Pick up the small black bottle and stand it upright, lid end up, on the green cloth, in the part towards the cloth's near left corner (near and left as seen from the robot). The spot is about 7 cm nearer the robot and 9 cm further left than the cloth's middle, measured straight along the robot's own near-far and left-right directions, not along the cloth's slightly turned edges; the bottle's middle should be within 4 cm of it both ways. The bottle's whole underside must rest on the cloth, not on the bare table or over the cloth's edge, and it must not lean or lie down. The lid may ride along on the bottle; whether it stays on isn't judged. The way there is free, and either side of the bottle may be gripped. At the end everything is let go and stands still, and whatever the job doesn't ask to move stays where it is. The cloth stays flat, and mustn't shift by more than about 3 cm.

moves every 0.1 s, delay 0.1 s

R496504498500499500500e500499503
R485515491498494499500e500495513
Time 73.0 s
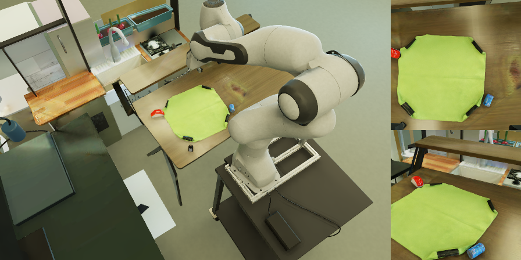C559 R514728460500600499586501551078e574642363

R469532480497488498500e498491527
R454553465495481497500e494486543
R445573448493475495500e485482556
R444586431492472494500e473481564
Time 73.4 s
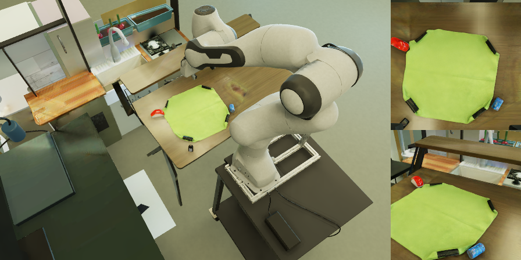C559 R503738452502600496577501564078e573640371

R451592417492470492500e460483565
R464592408493469491500e448487559
R480587406494470491500e440492549
R496579411495472491500e436496537
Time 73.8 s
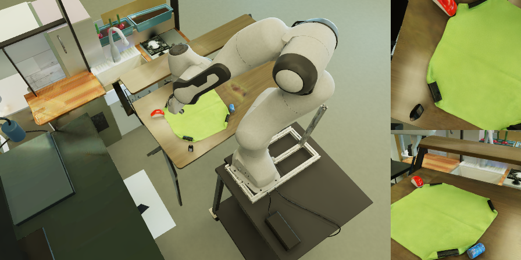C559 R490763426513599492552500586078e563636386

R508567423496476492500e439500525
R514553440497481493500e447503515
R513537460498487495500e460503508
R509522479499494497500e475503504
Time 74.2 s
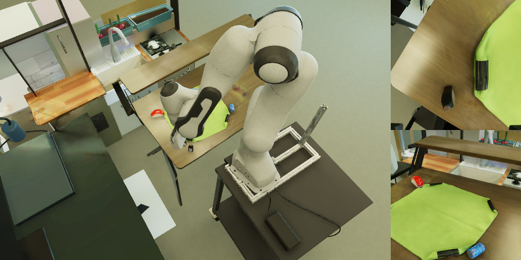C559 R493780405522597494529500596078e550636392

R504511491
R502506497
R501503498
R501503498
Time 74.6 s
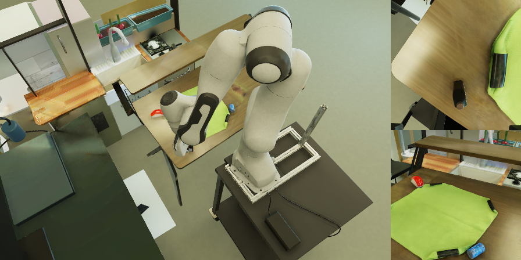C559 R493782404524597494527499596078e545636393

R501503498
R502503498
R502503499
R502502499
hold
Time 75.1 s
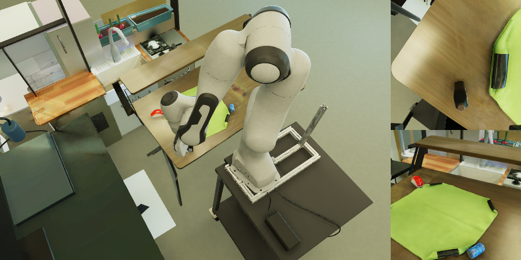C559 R494782403523597494528500596078e545636393

hold
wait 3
R500509502500493501495
R500520504500486501495
R501528505499482500494
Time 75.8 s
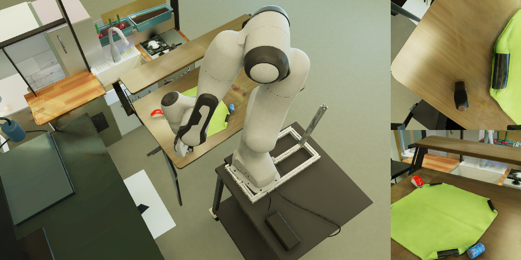C559 R493783403523597494526500596072e543636393

R502533506500480499494
R502531505500485498494
R501527505499490498494
R499521504499494498494
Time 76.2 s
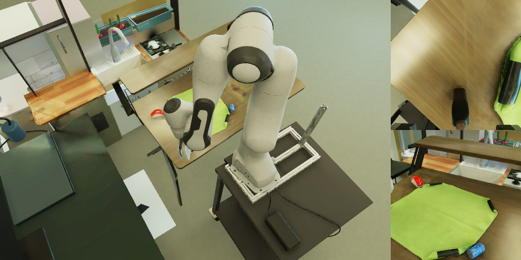C559 R495792403523597497512500599063e533639396

R496516505499495499494
R495511505500496499494
R495508505500496500494
R496506505500496500494
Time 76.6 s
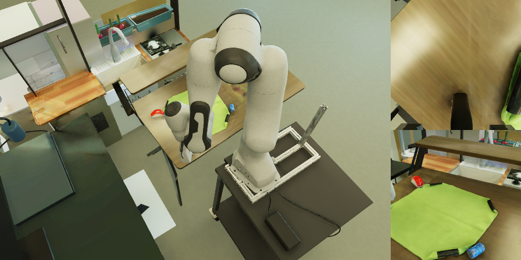C559 R496795404523597497511500599036e527641397

R496504504500497500494
R496503503500497499494
R496502503500497499494
R496501503500497499494
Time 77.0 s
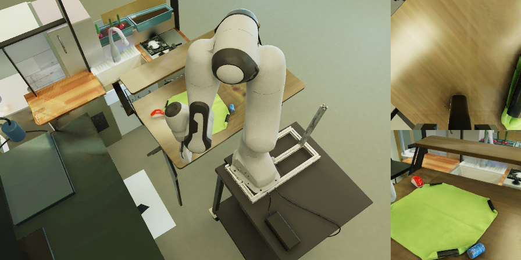C559 R496796404523597497511500599037e525642397

R496501503500497499494
R497501503500497499494
R498501503500498499494
R500501502500499499494
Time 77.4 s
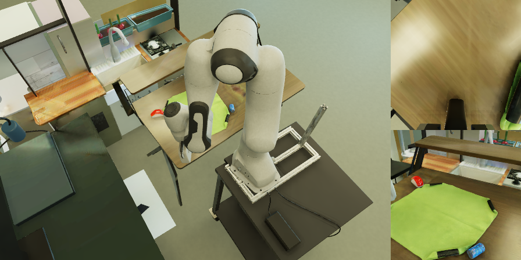C559 R494796404523597498508500600015e525642397

R501501501500500499495
R501500501500500499494
R501500501500500499495
R501500501500500499507
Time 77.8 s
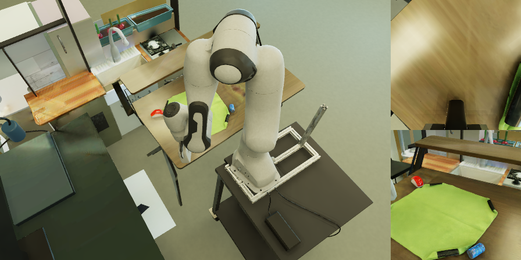C559 R494796405523597498508500600014e524642398

hold
hold
R501494500
R501488500
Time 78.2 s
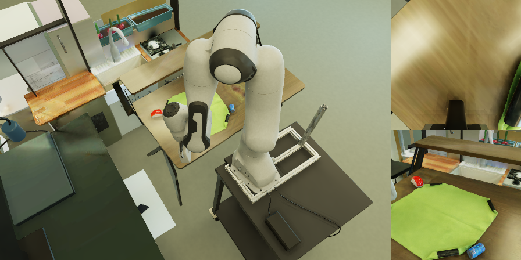C559 R494796405524597498508500600014e525642398

R501476501
R500464503
R499467502
R499473500500500503500
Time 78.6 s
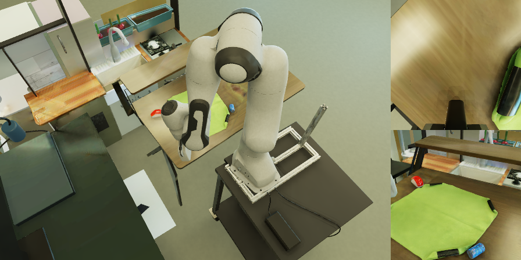C559 R494792406526596498508499600014e530640397

R501483498499500503500
R504490496
R505494496
R505495496
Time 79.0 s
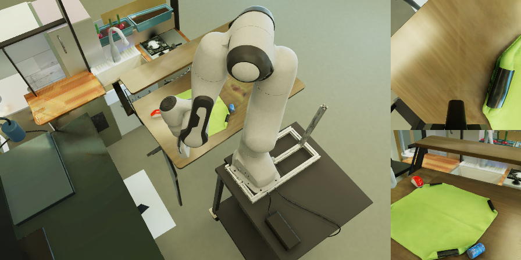C559 R494789406525597499508499600015e536638396

R504495496
R502495497
R500496498
R499498498
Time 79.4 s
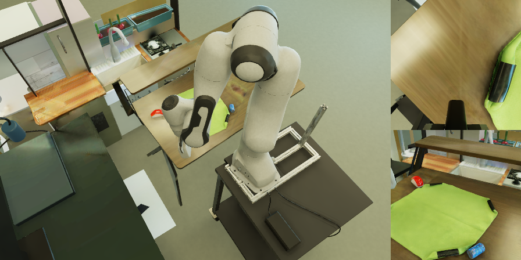C559 R495787406524597498508500600015e538638395

hold
hold
hold
hold
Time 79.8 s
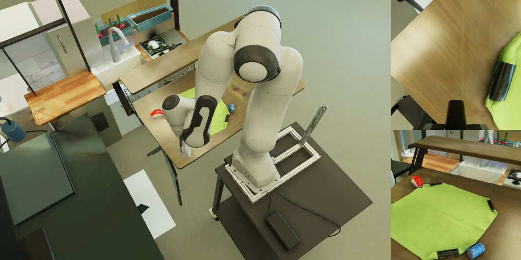C559 R495787405524597498508501600015e539637395

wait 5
R499501514
R498499528
R497499542
R496500552
R496501553
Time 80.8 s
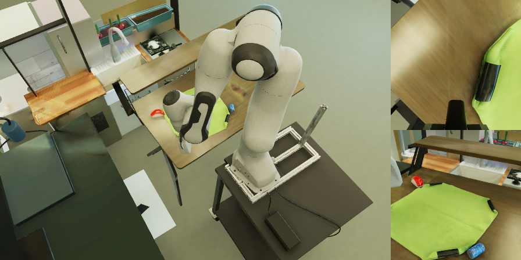C559 R495787411523597497509501600015e539637397

R497506552
R496510551
R497511542
R496517534
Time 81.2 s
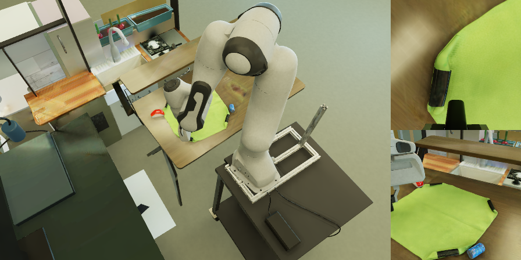C559 R494788427523597496510502599015e535639402

R496523527
R496522518
R496521513502498500500
R497516509502498501500
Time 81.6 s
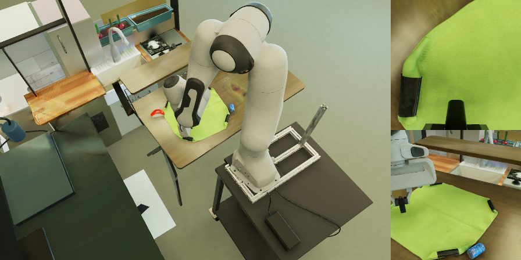C559 R494792432525597496510502599015e529641405

R497512508502498501500
R497508507502498502500
R496506507502498502500
R496504507502498502526
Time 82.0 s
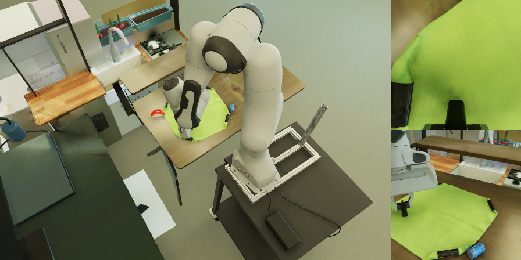C559 R494795432525597496510502599015e525643407

R497503507502498502526
R497502506502498502517
R497502506502498502500
R498502505
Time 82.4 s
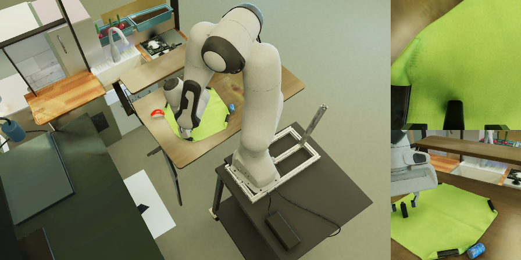C559 R494795433524597497509501600038e525644408

R499501503
R499501502
hold
R499492500500501500540
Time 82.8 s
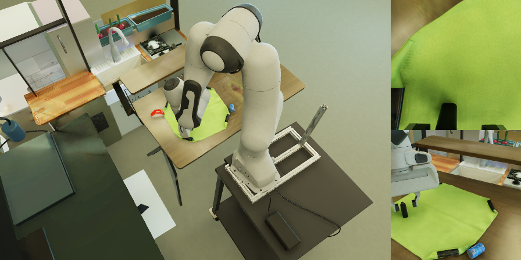C559 R493796434523597498508501600038e524644408

R500484499500501500540
R500467499500501500526
R501451498500501499505
R503437497
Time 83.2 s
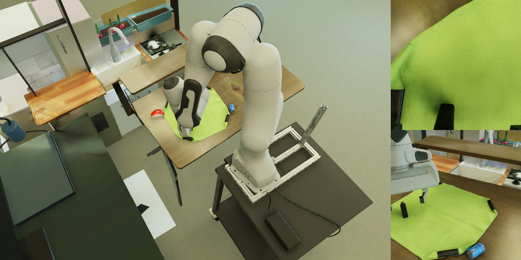C559 R493793435523597498508500600080e527643407

R504429496
R505444494
R507463492
R510481491
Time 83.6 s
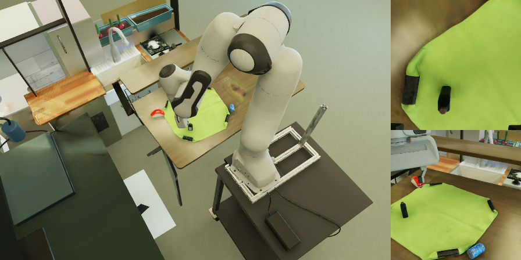C559 R491776436523597499509499600077e543637401

R511492491
R511496492
R509496493
R507495494
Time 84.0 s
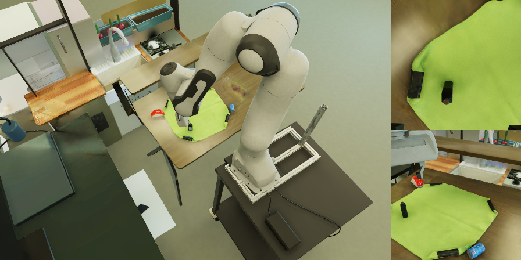C559 R492776435524597498509500600077e547636399

R504495496
R502496497
R500497498
hold
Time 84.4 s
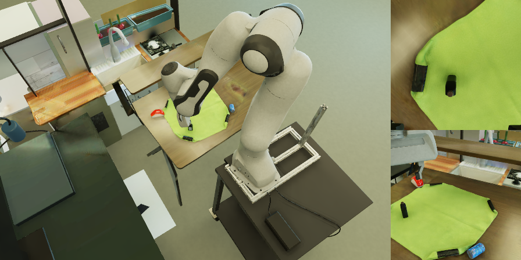C559 R494774434524597498509500600077e549636398

hold
R499502500
R499502500
R499502500
R499502500
R499502500
R499502501
R499502501
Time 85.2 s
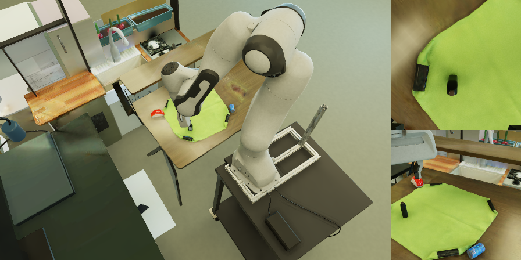C559 R494774434524597498508500600077e550636398

R499502501
hold
hold
R498500501
R498500501
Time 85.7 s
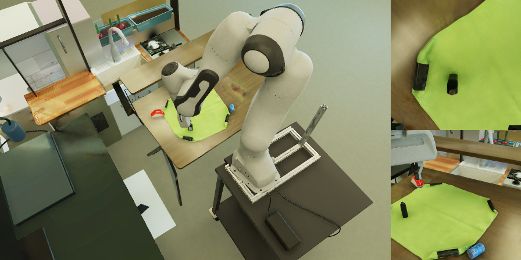C559 R494775434524597498508500600077e549636398

R498499501
R498500501
hold
hold
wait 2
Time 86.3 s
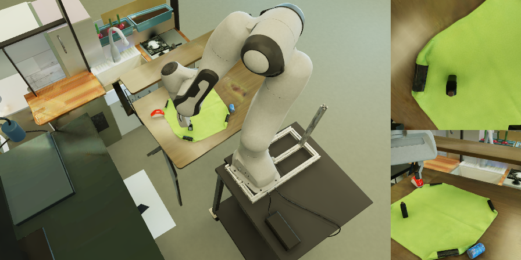C559 R494774434524597498508500600077e549636398

hold
hold
hold
hold
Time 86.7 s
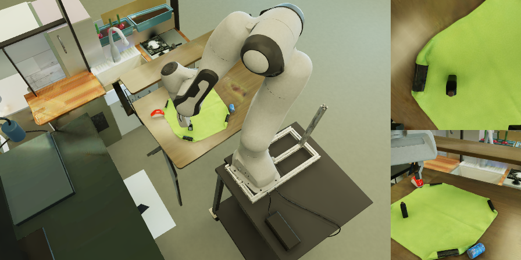C559 R494775434524597498509500600077e549636398

hold
hold
hold
hold
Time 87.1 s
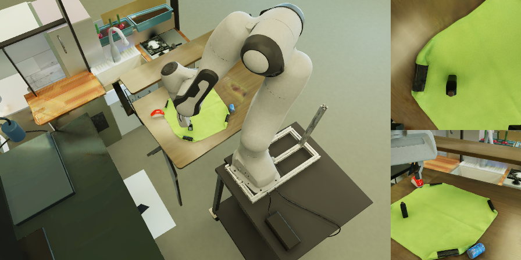C559 R494775434524597498509500600077e549636398

done
